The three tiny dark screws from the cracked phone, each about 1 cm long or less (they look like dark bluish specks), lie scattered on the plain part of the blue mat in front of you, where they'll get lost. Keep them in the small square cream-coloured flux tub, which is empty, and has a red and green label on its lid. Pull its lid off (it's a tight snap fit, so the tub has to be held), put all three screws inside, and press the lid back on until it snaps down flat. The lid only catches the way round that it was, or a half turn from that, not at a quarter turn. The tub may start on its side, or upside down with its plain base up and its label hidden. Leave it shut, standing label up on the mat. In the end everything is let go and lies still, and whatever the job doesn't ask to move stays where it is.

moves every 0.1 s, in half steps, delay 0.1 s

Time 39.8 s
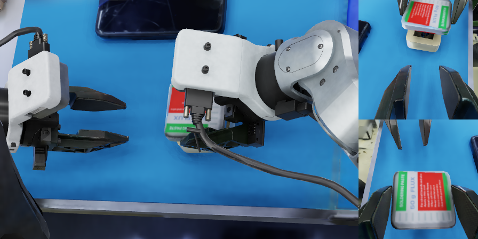C564 R457665318418556508511502599060e516635273 L442664318581558506508499400030e381635274

R506536500
R510540495
R512540495
R513540493
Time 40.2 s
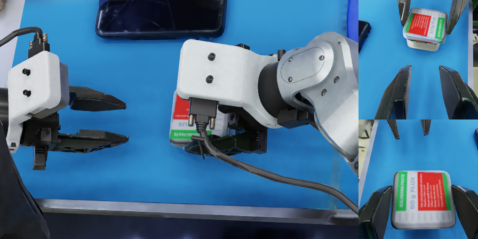C564 R457668319417555508510500600060e515636273 L442664317581558506508499400030e381635274

R515542491496502494490
R515538489493504493490
R515536491491504489490
R517536491491504489490
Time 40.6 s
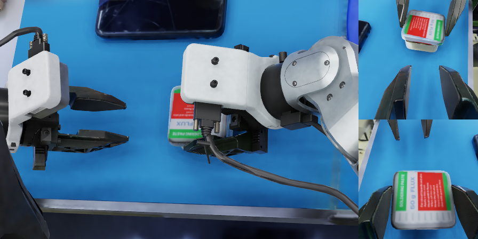C564 R456668319415552509508497600060e514637272 L442664317581558506508499400030e381635274

R517536491491504489490
R511524493491506491490
R506510496491504491490
R504504496491504491490
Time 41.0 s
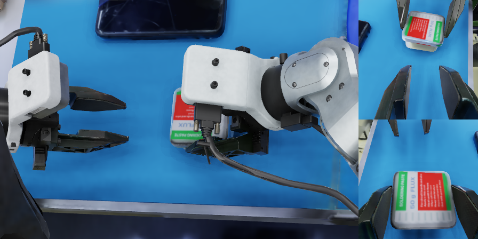C564 R457669319417555509510499599060e514636273 L442664317581558506508499400030e381635274

R500498498494502495490
hold
hold
hold
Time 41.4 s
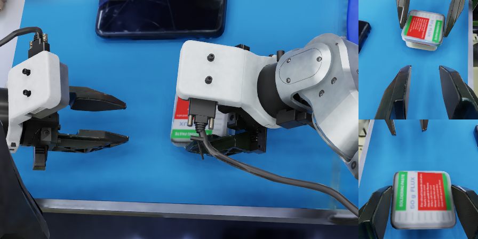C564 R457669319418557509512501599060e514636273 L442664317581558506508499400030e381635274

hold
R500502498500500498516
R500502498500500498516
R500502500500500500514
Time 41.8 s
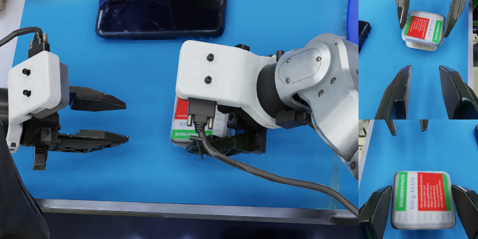C564 R457669319419557509512501599073e514636273 L442664317581558506508499400030e381635274

R502502500
hold
hold
hold
